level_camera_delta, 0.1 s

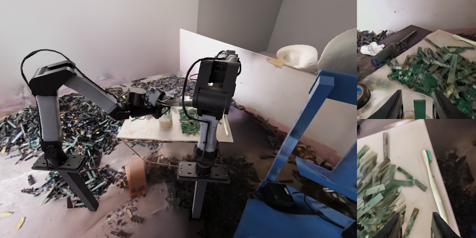R 216 422 692, 16 89 42, 94 0 -35, 28. L -61 464 683, 74 27 62, 63 3 -77, 28. Camera 599, 0 63 78, 100 0 0

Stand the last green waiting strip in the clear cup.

R500500500500500500501 L474483520486498519499
